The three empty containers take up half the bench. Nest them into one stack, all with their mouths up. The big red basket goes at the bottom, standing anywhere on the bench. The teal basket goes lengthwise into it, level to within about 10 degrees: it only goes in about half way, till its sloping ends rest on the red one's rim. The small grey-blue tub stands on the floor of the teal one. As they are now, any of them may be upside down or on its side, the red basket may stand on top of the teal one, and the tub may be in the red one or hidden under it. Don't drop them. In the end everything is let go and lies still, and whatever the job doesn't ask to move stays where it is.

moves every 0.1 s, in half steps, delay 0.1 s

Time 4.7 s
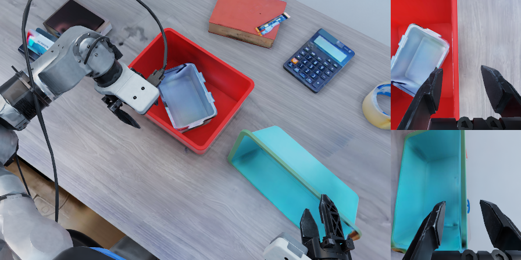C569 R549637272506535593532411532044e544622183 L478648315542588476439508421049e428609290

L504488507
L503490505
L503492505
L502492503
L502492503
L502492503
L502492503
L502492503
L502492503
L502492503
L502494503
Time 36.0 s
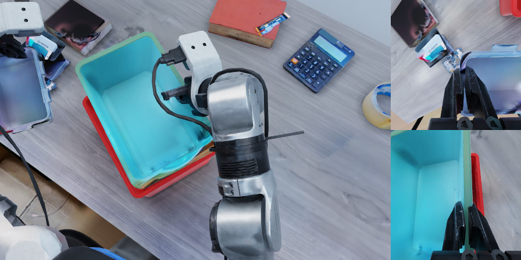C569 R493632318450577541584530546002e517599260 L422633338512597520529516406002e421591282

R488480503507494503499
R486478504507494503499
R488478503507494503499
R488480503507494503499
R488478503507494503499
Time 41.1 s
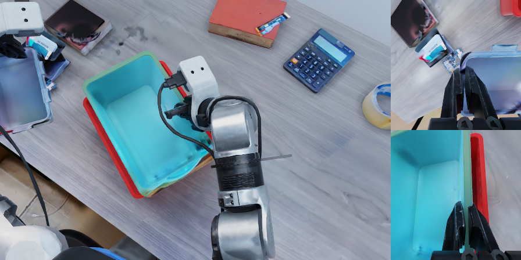C569 R492648319447573542581530550002e517611258 L422633338512597520529516406002e421591282

R490486504504496500499
R490488504504496500527
R490486504504496500527
R490488504504496500519
R489490502504496500500
R489490502504496500500
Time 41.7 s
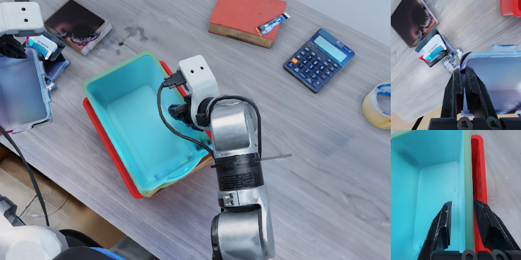C569 R492648319447573543581530550028e517611258 L422633338512597520529516406002e421591282

R491492501
R494494502
R494496502
R496496500
R505482492 L526486493496496498499
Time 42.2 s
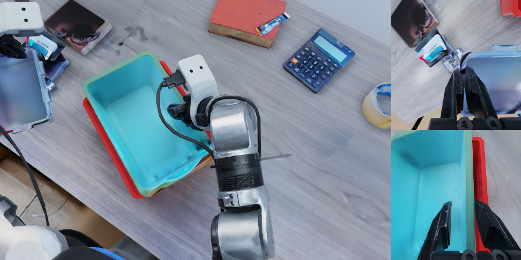C569 R491647319446573543581530551028e518611258 L422633338512597520529516406002e421590282

R517468482502498499500 L552470488492492495499
R524460475 L569460485489490498499
R529462475499498498500 L570466484489488498499
R526464474 L572472483489486498499
R529468475497498499500 L574476482488488496499
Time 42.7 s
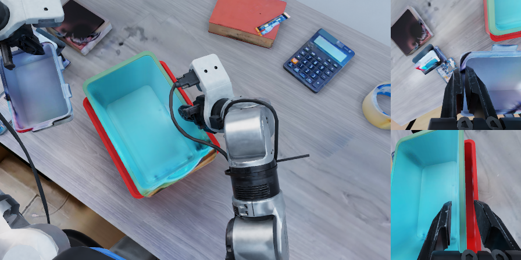C569 R497642317447572544582530550028e522613256 L433628336514598516533510406002e423589284

R538476478 L576482482488488496499
R545484481 L574496479486486497499
R547488484 L572508476483484496499
R554492487 L579510479485486495499
R554494487502492499500 L580510480487486494499
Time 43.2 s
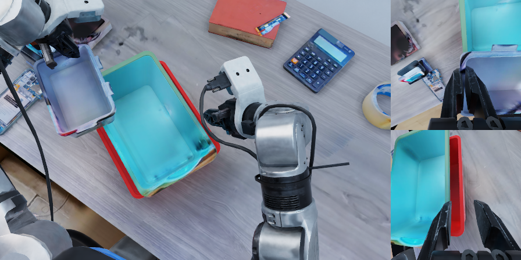C569 R509638312448573544583530548028e531612254 L451625332516598507543500410002e431586289

R555498489500494500500 L575510483489488493499
R535498492 L552506488494490494499
R528498492 L544504491494492494499
R523494492 L539504494497492495499e525486506
R528494492 L541506493495494496499e527484505
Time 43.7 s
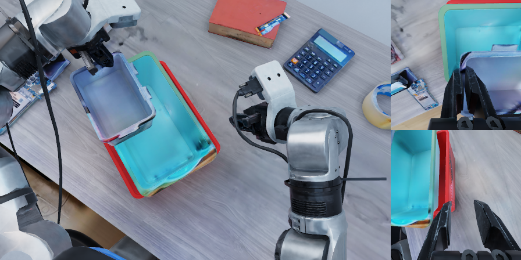C569 R519638310447573543582530549028e537610251 L463628330518598502549493413002e438586293

R522496493 L531506492495494496499
R518496495 L520508494494494499499
R514496496 L521502496
R511496498 L518498498
R508494497 L516498499501498497499
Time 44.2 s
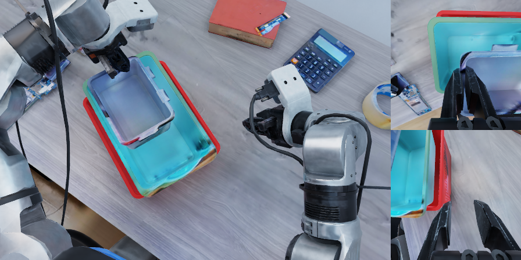C569 R525638309447574543582530549028e540609249 L470630328519598499552489415002e443585294

R508494497 L513498499
R508494497 L513498499499498498499e511488498
R506494498 L516496499e512484497
R506496498 L512498500
R504496500 L504500500
